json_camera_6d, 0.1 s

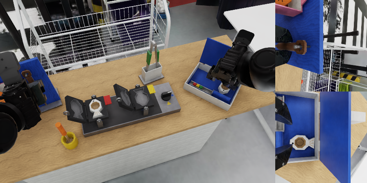R 322 -34 829, 23 23 95, 83 47 -31, 48. L -342 -26 704, -33 -27 90, 91 -35 23, 16. Camera 835, 0 -56 -83
{"right": {"position": [0.322, -0.034, 0.829], "rotation": [0.511, -0.856, 0.078, 0.827, 0.466, -0.314], "gripper": 0.048}, "left": {"position": [-0.342, -0.026, 0.704], "rotation": [-0.251, -0.900, -0.357, 0.909, -0.346, 0.233], "gripper": 0.016}}

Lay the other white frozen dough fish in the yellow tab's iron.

{"right": {"position": [0.332, -0.033, 0.833], "rotation": [0.528, -0.846, 0.070, 0.815, 0.482, -0.322], "gripper": 0.048}, "left": {"position": [-0.342, -0.026, 0.704], "rotation": [-0.252, -0.899, -0.357, 0.908, -0.347, 0.233], "gripper": 0.000}}
